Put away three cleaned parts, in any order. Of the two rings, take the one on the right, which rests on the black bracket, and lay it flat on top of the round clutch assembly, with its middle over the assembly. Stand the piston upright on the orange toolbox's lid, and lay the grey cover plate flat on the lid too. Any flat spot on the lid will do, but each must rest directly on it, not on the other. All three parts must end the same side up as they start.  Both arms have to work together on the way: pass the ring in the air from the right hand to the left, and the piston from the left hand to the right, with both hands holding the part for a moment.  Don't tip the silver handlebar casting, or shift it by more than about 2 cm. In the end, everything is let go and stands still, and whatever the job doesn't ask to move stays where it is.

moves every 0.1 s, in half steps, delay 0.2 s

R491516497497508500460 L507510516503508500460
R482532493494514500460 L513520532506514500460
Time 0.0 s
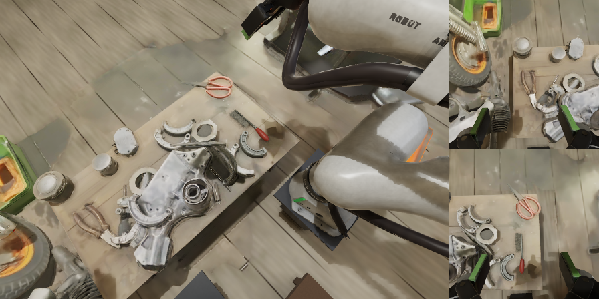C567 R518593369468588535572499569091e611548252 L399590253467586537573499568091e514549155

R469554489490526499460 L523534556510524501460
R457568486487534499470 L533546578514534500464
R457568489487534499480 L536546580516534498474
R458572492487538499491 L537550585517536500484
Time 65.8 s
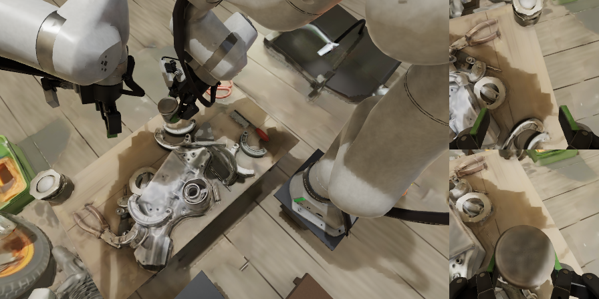C567 R454656350433568470460501592064e550526310 L419634327463590476449502586091e439535228

R503498500 L482484504494494520500e463530523
L489486509497494514500
L492490511500494508500
L490490510501496507500
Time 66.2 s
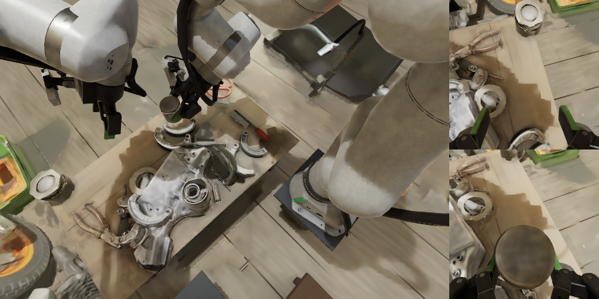C567 R455656351432567470459500591064e551526310 L418633326457586473448501586091e436537230

L490488510501496507500
L492486509501498507500
L493488507500498506500
L497492506
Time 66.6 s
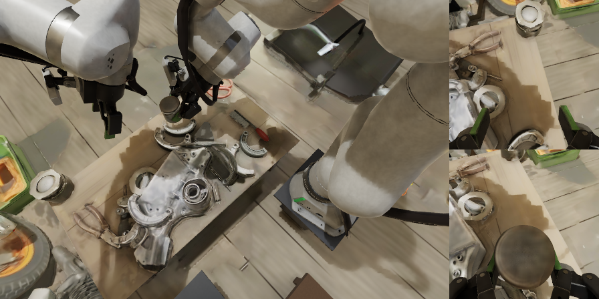C567 R455656351432567469459500591064e551526310 L417633326456586472447500585091e434538231

L499498504
hold
hold
hold
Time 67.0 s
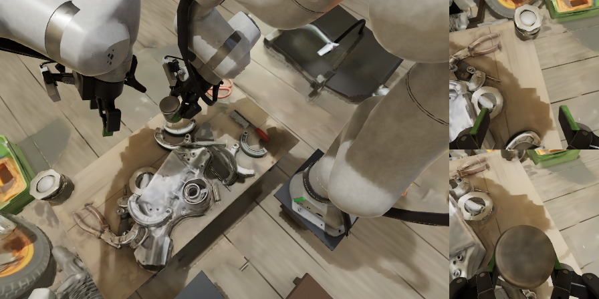C567 R455656351432567469459500591064e551526310 L417632327455585472446500584091e433539232

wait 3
R500502503e499500501
R506502511500502500490e500500503
R516504527500504500490e501502507
R529506548501506499490e503502511
R544510569503510500490e504502518
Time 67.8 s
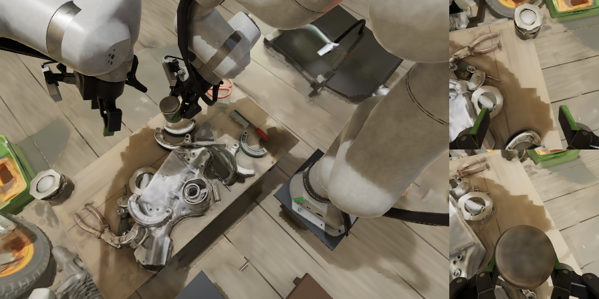C567 R456656351432567470459500591064e551526310 L417632327455585472447500585091e433539232

R559512586503512500490e506504523
R571514598503514500490e509504528
R584516605501514499490e510506532
R598518614501516499490e513506535
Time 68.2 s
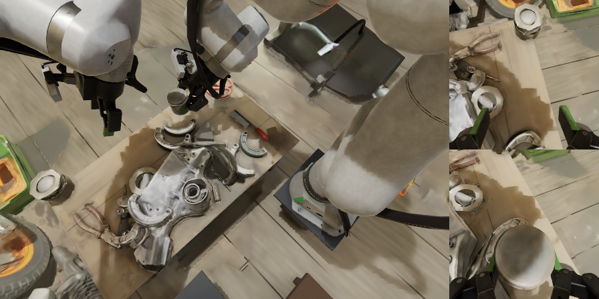C567 R463657362431568475465499594064e553526312 L417632327455585472446500584091e433540232

R611520618501518499490e517508539
R625522621503520500490e520508542
R639522621503520500490e524510546
R654522618501522499490e530510546
